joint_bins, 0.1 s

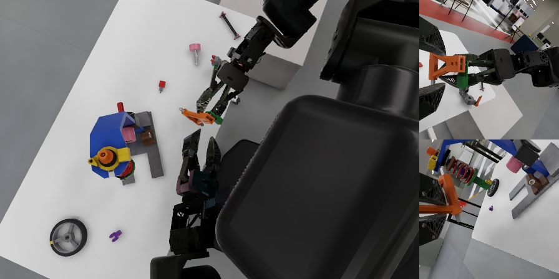R joints 6 -90 47 -118 165 31 -8, 249 -148 260, 25 87 -43, -93 9 -36, 13. L joints -17 56 -70 -148 -17 25 -16, 220 -95 314, 25 -88 -40, -78 6 -63, 42. Camera 161 16 958, 7 -16 -98, -93 -38 0

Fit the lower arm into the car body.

128 129 128 128 130 128 129 0 128 128 128 128 128 128 128 112
